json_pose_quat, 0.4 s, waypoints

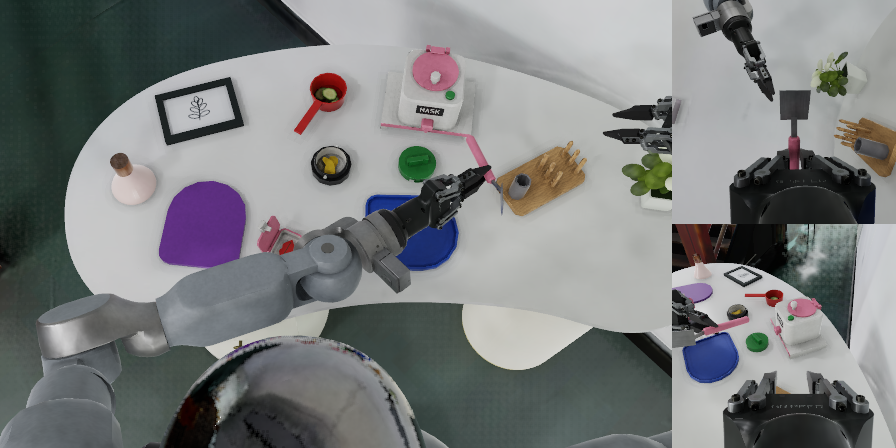R 563 -424 242, 37 68 -64, 88 -48 0, 35. L 500 -235 188, 58 -82 -3, -24 -14 -96, 14. Camera 2 -20 1143, 39 2 -92, 4 -100 0
{"right": {"position": [0.563, -0.424, 0.242], "rotation": [0.216, -0.778, -0.463, -0.366], "gripper": 0.035}, "left": {"position": [0.500, -0.235, 0.188], "rotation": [0.117, -0.310, 0.647, -0.686], "gripper": 0.014}}

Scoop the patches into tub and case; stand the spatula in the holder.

{"right": {"position": [0.564, -0.424, 0.242], "gripper": 0.036}, "left": {"position": [0.520, -0.270, 0.189], "rotation": [0.022, -0.426, 0.617, -0.661], "gripper": 0.000}}
